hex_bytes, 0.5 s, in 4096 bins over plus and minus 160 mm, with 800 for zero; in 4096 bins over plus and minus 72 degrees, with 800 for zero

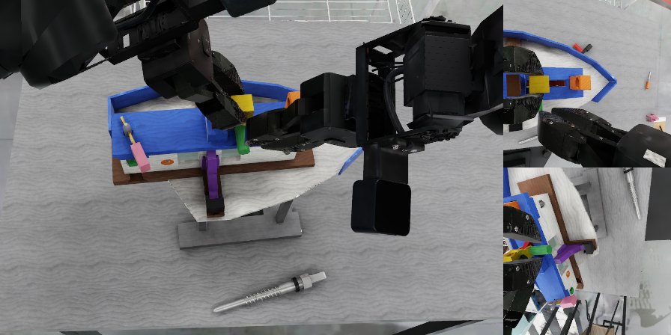R 58 575 290, -51 84 17, -86 -50 -10, 21. L 33 573 335, 51 86 5, 11 0 -99, 24. Camera 867, 8 91 40, 100 -8 0

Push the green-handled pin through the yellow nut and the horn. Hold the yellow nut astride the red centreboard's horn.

806805789800800800C7F80580180A7FE7FC7FCFFF
